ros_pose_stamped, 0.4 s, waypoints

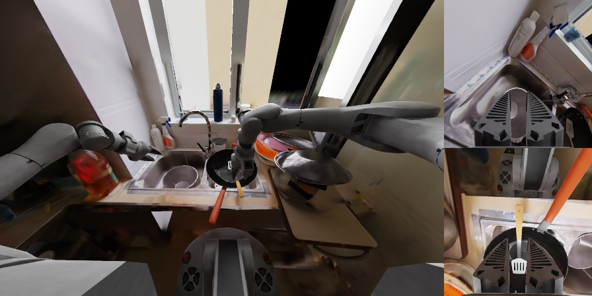R 354 -61 240, 19 1 -98, -8 100 0, 51. L 471 424 286, 65 -12 -75, 42 -77 48, 44. Base. Camera -116 27 729, 84 1 -55, 1 -100 0
right_pose: {position: {x: 0.3538, y: -0.0611, z: 0.2399}, orientation: {x: -0.039, y: 0.995, z: 0.003, w: 0.097}}
right_gripper: {position: 0.0509}
left_pose: {position: {x: 0.4710, y: 0.4236, z: 0.2863}, orientation: {x: 0.888, y: 0.296, z: 0.309, w: 0.170}}
left_gripper: {position: 0.0438}
base: {forward: 0.0000, left: 0.0000, turn_left: 0.000}

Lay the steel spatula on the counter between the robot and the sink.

right_pose: {position: {x: 0.3564, y: -0.0591, z: 0.2210}, orientation: {x: -0.034, y: 0.995, z: 0.004, w: 0.098}}
right_gripper: {position: 0.0422}
left_pose: {position: {x: 0.4707, y: 0.4234, z: 0.2856}, orientation: {x: 0.888, y: 0.296, z: 0.309, w: 0.170}}
base: {forward: -0.0002, left: 0.0000, turn_left: 0.001}
